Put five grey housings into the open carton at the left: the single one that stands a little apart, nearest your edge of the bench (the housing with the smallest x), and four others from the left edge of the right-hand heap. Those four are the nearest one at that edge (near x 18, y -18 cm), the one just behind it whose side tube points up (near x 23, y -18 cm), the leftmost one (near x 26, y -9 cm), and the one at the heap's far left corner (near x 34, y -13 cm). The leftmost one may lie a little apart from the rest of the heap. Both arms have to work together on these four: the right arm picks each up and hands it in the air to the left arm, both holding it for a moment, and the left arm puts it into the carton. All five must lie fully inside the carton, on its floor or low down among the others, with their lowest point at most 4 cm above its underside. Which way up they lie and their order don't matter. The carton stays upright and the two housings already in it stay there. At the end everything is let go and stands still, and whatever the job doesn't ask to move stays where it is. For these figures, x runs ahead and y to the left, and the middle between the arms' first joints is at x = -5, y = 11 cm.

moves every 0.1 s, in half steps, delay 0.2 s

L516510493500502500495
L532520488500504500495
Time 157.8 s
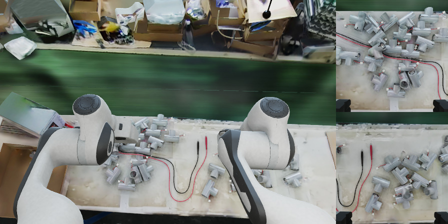C564 R566704316500600497600499494078e560617202 L449706320501600499600499498079e446617206

L547530483500504500491
L549532482502504501491
L552534481503506499491
L556534479501508498495
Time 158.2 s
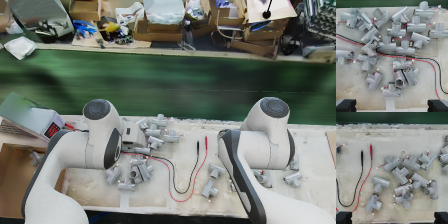C564 R566704316500600497600499494078e560617202 L457711317501600498600499494057e445617206

L556536479500508500492
L555536480500508500500
L556538481500508500505
L556538479501508498500
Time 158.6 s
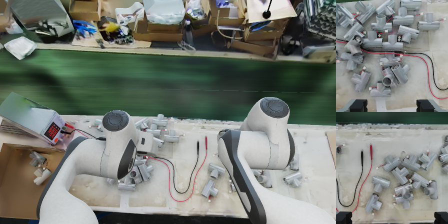C564 R566704316500600497600499494078e560617202 L467717312501600498599499488048e444617206

L557536480503508499500
L557536480502508501500
L556538481500508500500
L556536481500508500500
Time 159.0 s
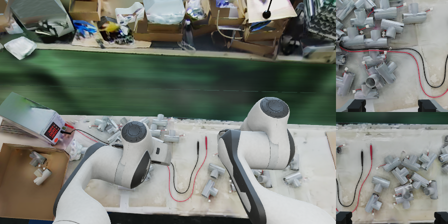C564 R566704316500600497600499494078e560617202 L478725308501600499598499481050e444616210

L555536480501510498500
L556536479500510500500
L557538480500510500500
L559538481500510500500
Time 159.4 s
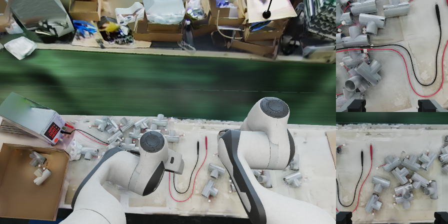C564 R566704316500600497600499494078e560617202 L490732303500600499597499474050e445613218

L559536481501508498500
L557536480500508500500
L557536480500510500500
L557536480500510500500
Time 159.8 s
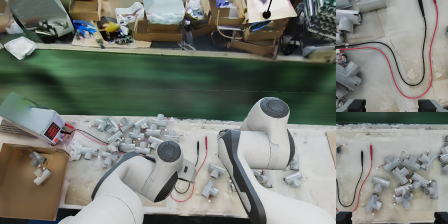C564 R566704316500600497600499494078e560617202 L503740298500600499594500466050e451612229

L556536481501508498500
L555538480502508501500
L557538480500508500500
L558536482500508500500
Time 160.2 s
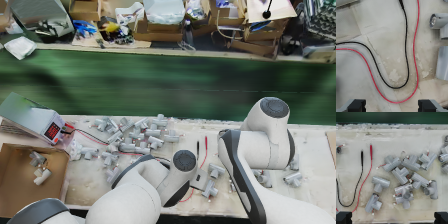C564 R566704316500600497600499494078e560617202 L513747294500600499592499460050e457612238

L557536484500508500500
L556538481502508501500
L554534482500506500500
L545528486500504500500
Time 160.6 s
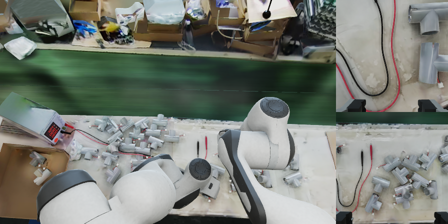C564 R566704316500600497600499494078e560617202 L525754290500600499589500454050e465614251

L533522491500504500500
L519512495
L515512494
L515510497501502498500
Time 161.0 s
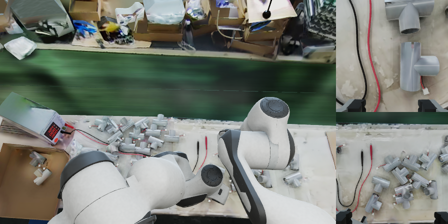C564 R566704316500600497600499494078e560617202 L533760286500600499587500450050e471618260

L520514493
L516512495
L513508498
L514508496502502501500
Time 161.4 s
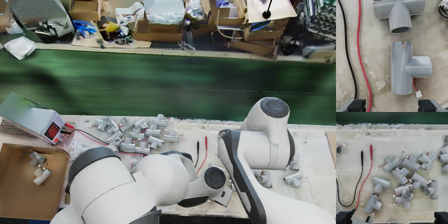C564 R566704316500600497600499494078e560617202 L536762285500600499586499449050e473619262

L515510494
L514510496
L506506501
hold
